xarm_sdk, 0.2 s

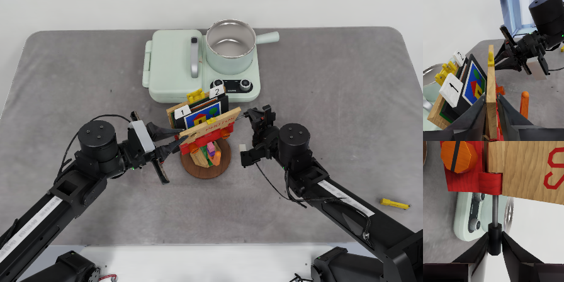R 385 -125 175, 85 40 -34, 32 14 94, 15. L 285 51 259, 48 -83 -27, -87 -44 -21, 10. Camera -12 -12 873, 42 -1 -91, -1 -100 0
right.set_servo_cartesian([385.4, -124.9, 174.9, 110.1, -0.6, 114.9])
right.set_gripper_position(139)
left.set_servo_cartesian([284.7, 50.8, 259.2, -141.1, -70.1, -100.5])
left.set_gripper_position(93)

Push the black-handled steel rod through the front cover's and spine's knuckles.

right.set_servo_cartesian([381.8, -117.3, 174.0, 110.5, -0.5, 115.7])
right.set_gripper_position(107)
left.set_servo_cartesian([285.4, 51.6, 260.3, -143.6, -70.7, -97.8])
left.set_gripper_position(60)
